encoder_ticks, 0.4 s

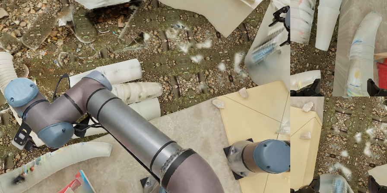R joints -107 -93 -106 -74 97 69, 429 -433 371, -1 11 -99, 100 8 0, 87. L joints 115 -82 113 -106 -84 -72, 318 518 287, -26 0 -96, -96 -11 26, 87. Camera 157 393 1251, 20 -24 -95, -33 -93 16
827,988,845,1209,3147,2828,87,3360,1110,3331,842,1090,1233,87

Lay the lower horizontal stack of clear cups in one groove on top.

827,988,845,1209,3147,2828,88,3439,1035,3352,854,1101,1294,88
